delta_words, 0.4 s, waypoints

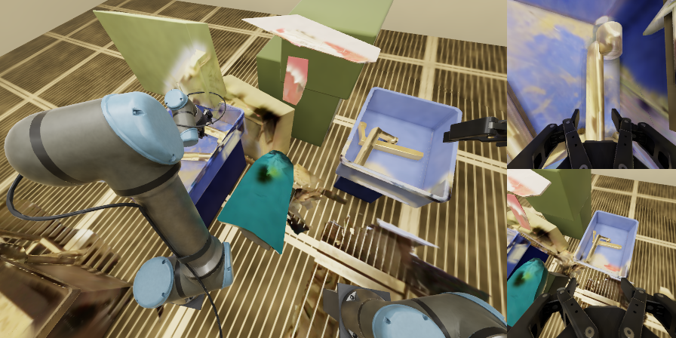R 414 331 232, 9 87 48, 98 0 -18, 87. L -294 698 639, 4 92 39, 44 -37 82, 66. Camera 767, -7 87 49, 100 9 0

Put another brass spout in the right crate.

L down 30 away 15 cw 1 close 1
